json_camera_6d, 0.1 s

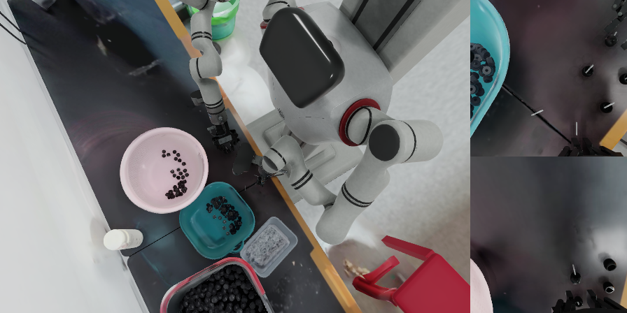R -24 -29 1042, 20 67 72, 93 -37 9, 22. L 94 70 1036, -5 23 97, 35 -91 23, 8. Camera 1046, 0 -25 -97
{"right": {"position": [-0.024, -0.029, 1.042], "rotation": [-0.325, -0.646, 0.691, 0.925, -0.368, 0.092], "gripper": 0.022}, "left": {"position": [0.094, 0.070, 1.036], "rotation": [-0.937, -0.348, 0.038, 0.347, -0.909, 0.233], "gripper": 0.008}}

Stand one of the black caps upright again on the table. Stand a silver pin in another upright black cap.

{"right": {"position": [-0.025, -0.030, 1.044], "rotation": [-0.326, -0.649, 0.688, 0.925, -0.368, 0.091], "gripper": 0.021}, "left": {"position": [0.094, 0.070, 1.036], "rotation": [-0.937, -0.348, 0.038, 0.346, -0.909, 0.233], "gripper": 0.006}}
